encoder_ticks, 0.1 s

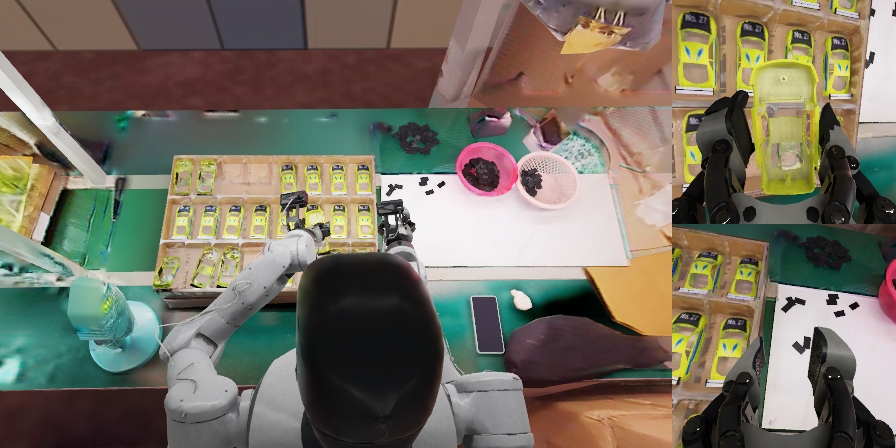R joints -83 -86 72 -112 -102 13 48, 512 -161 197, 90 -4 -43, 3 -99 16, 40. L joints 52 -68 -47 -112 56 56 -72, 469 61 214, 60 -21 -77, 3 -96 28, 57. Camera 29 29 1281, 39 -2 -92, -3 -100 1
1106,1070,2868,771,887,2200,2599,40,2638,1276,1517,772,2681,2686,1233,57

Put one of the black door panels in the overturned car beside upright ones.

1199,979,2916,852,845,2295,2751,39,2672,1310,1594,715,2872,2700,1125,16
